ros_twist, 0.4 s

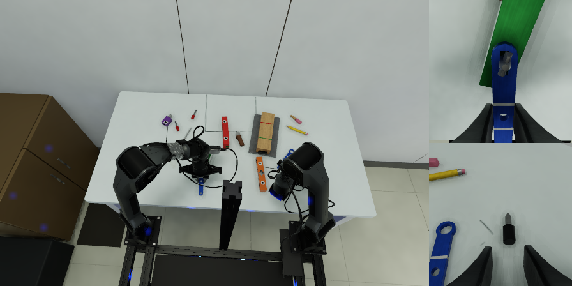R 272 -323 35, 65 -57 -50, -66 -75 -1, 28. L 195 99 52, -17 0 -99, 1 -100 0, 18. Camera -179 21 1016, 49 3 -87, 4 -100 -1

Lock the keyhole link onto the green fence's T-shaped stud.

right_twist: {linear: {x: 0.000, y: 0.000, z: 0.000}, angular: {x: 0.00, y: 0.00, z: 0.00}}
right_gripper: {position: 0.028}
left_twist: {linear: {x: 0.003, y: -0.020, z: 0.000}, angular: {x: 0.00, y: 0.00, z: 0.42}}
left_gripper: {position: 0.000}
